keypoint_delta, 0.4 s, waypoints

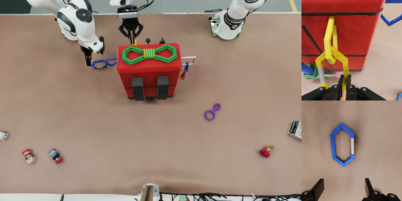R -399 953 608, -25 97 -4, 16 0 -99, 78. L -109 792 610, 4 79 -61, -100 0 -6, 9. Camera 1039, -2 94 33, 100 2 0

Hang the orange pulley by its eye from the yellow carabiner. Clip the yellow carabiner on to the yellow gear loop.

R500500500499500505501500496 L498537504509461462492462461
